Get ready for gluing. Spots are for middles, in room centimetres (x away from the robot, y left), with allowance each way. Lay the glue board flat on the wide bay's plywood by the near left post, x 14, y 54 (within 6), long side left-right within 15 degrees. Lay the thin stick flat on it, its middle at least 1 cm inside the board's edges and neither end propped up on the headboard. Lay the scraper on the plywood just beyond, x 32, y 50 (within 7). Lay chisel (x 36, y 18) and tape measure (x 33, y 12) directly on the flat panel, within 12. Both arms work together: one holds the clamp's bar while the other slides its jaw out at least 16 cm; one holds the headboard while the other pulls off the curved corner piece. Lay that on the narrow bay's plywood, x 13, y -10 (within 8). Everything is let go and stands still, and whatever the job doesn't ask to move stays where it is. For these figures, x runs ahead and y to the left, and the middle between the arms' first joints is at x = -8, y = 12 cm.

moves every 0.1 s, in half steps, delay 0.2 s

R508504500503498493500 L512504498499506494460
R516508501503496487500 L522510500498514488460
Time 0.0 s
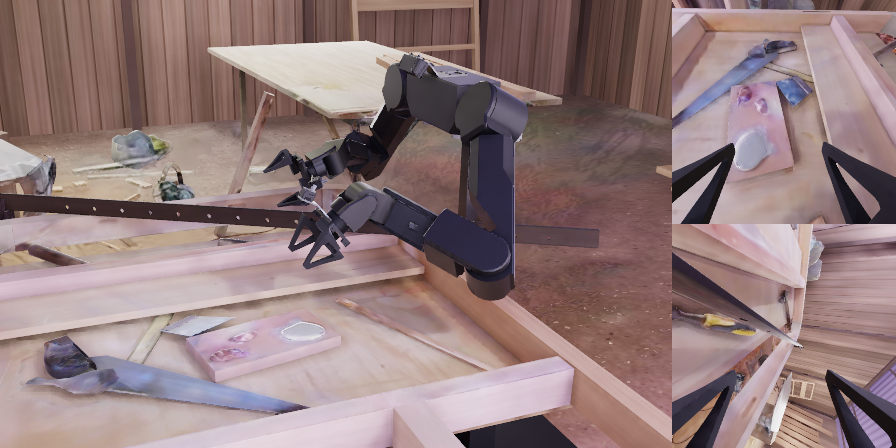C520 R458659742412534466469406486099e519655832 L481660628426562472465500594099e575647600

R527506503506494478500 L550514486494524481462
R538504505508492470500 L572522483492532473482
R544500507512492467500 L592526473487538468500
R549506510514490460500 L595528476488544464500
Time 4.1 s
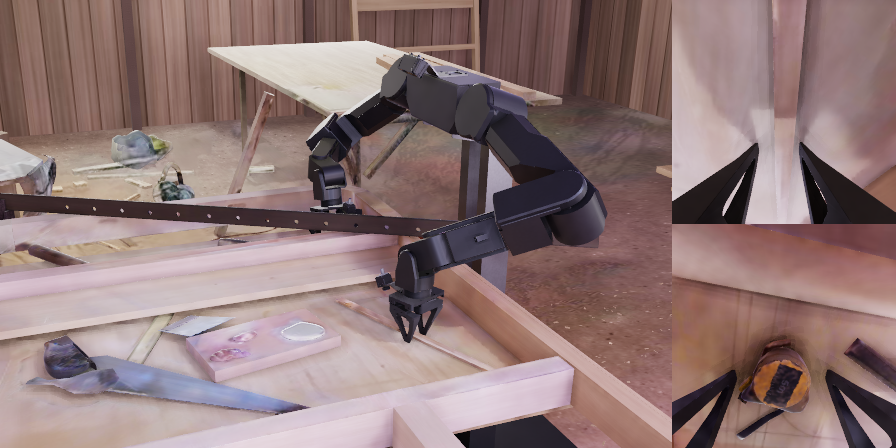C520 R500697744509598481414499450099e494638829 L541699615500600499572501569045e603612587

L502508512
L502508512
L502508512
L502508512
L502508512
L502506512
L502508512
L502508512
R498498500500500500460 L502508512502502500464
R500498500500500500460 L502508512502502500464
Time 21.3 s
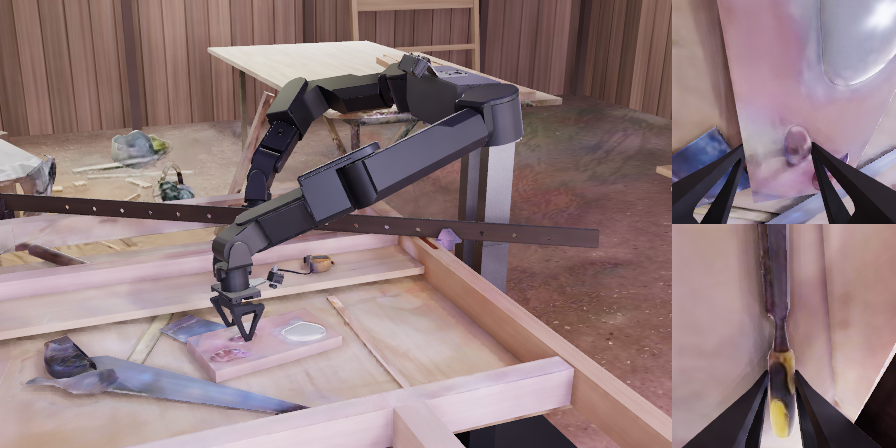C520 R447695731495583445493445417028e472608815 L453694609507599491553489416073e515604618

R501476526 L535446493
R497468525 L562444485497488505490
R495462517 L582446481497476505490
R492458512495500505490 L597458484501464504490
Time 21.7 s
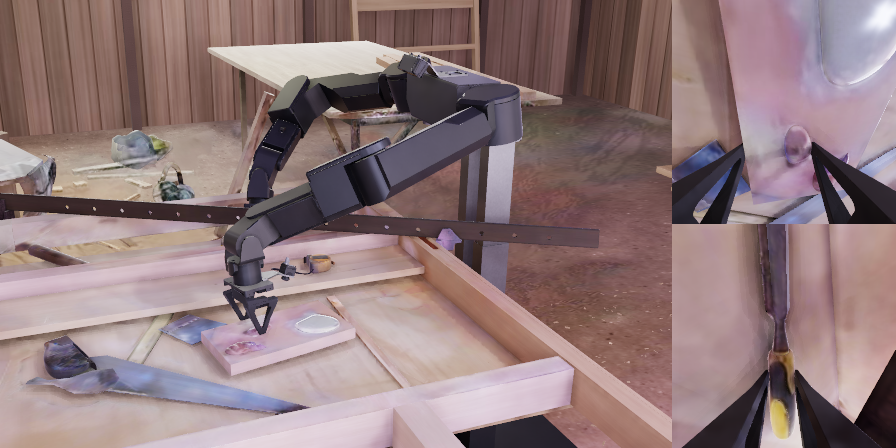C520 R449695735496585447492447416028e473607817 L461690609509599491556488418073e520601612

R494456509495500505490 L595466485501454506490
R494458511 L591474484501450506490
R492456512 L594486483503446504490
R491464504 L596490482503444504490
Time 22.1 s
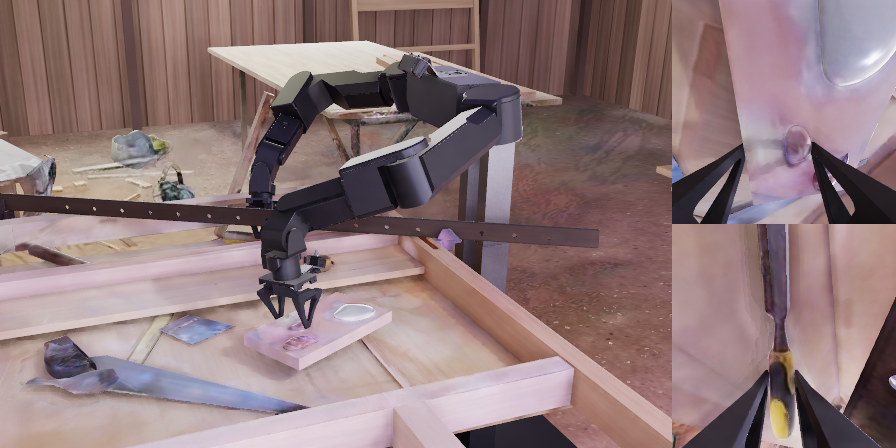C520 R450692739496585447491447415028e475605821 L482685604512599492580486441073e537599599

R489472498 L592484479504442507490
R491476494 L592482479504442509490e613502463
R491476494 L593474456495442505490
R491476494 L603476444491436504490
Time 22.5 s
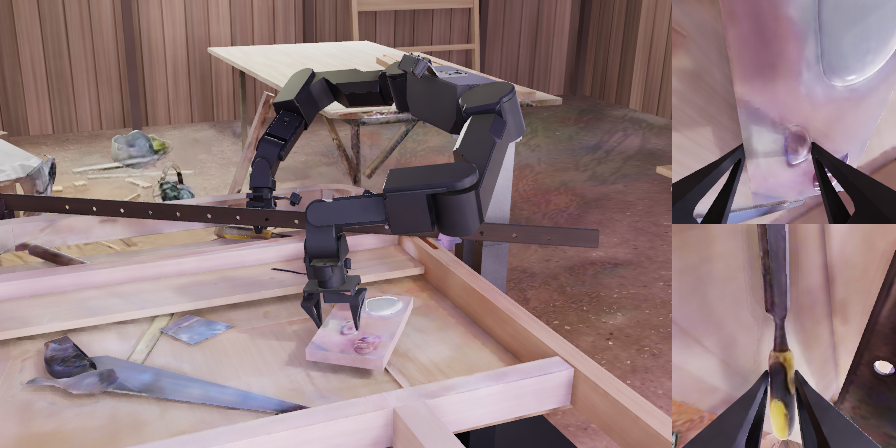C520 R450690741496585447491447416028e476603823 L505687603515599501596486478073e558607590

R493482497 L623490442492434500490e626442478
R494490499 L637494443489452494490
R498496500 L618486478498464498490
R498496498 L589484504501484504490
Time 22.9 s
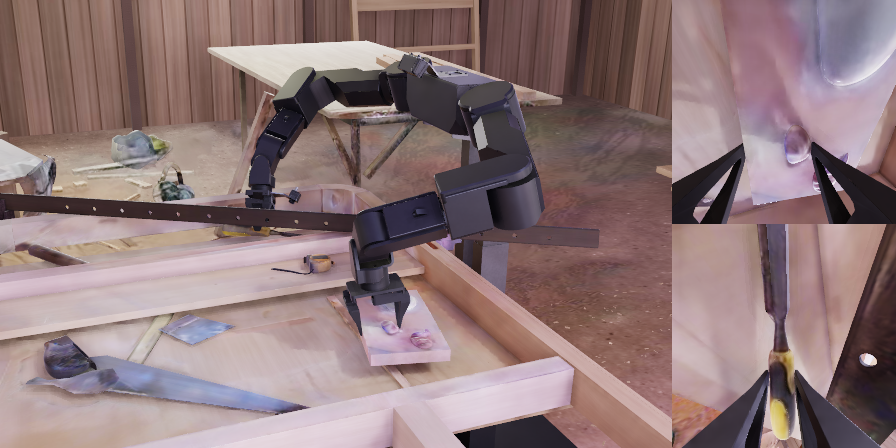C520 R449688740495584446492446416028e476602823 L526686595513599503597487522073e579601585

R498496498 L581494508500494502490
L553506510
L529516504
L509528502
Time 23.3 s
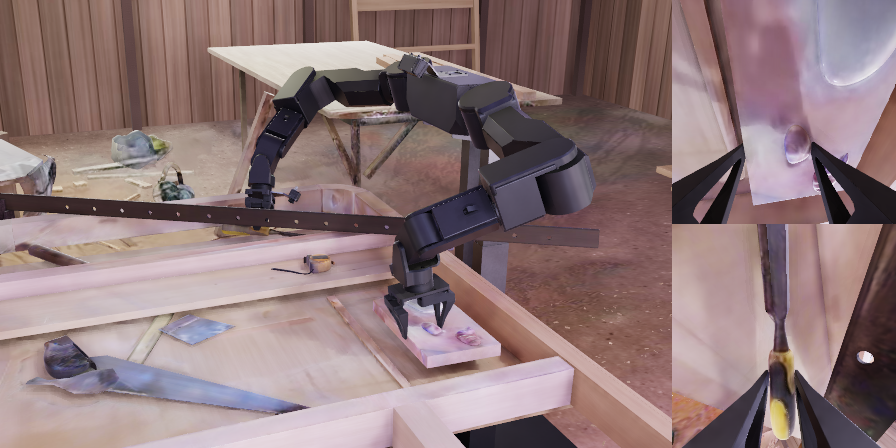C520 R449687740495584446492446416028e477602823 L544685594511599505592488536073e596595585

L501532506
L497528505
L496522503
L497510496
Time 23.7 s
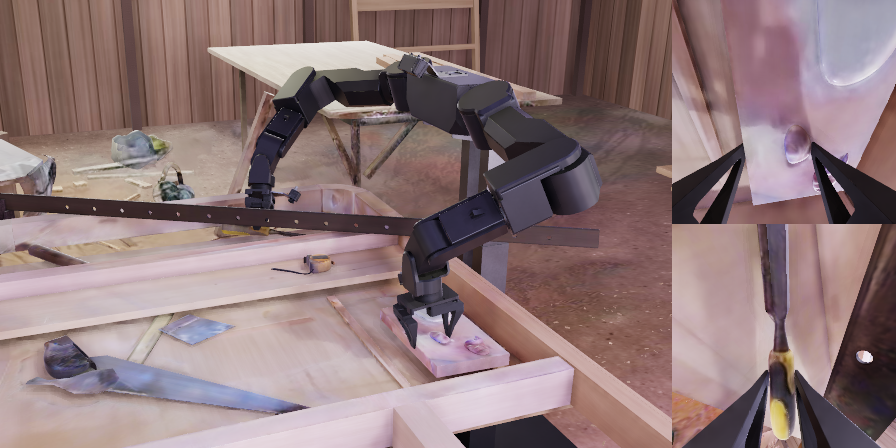C520 R449687740495584446492446416028e477602823 L547691595511599505592488536073e598596585

L498502492
L496498493
L496498493
L497498495
